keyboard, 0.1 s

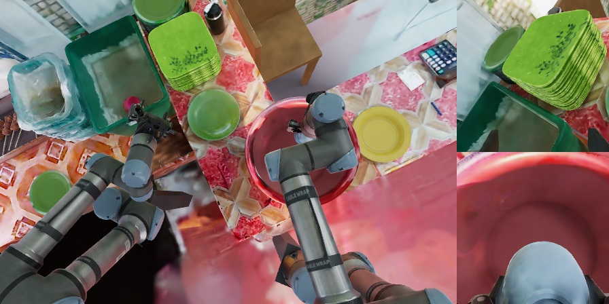R 182 967 209, 0 100 -1, 96 0 -29, 75. L -357 913 312, -5 53 84, 73 60 -33, 87. Camera 1382, -10 98 16, 100 10 0

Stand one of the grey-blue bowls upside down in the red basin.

R> x40 L> a26 f7 w1 k2 q5 l2
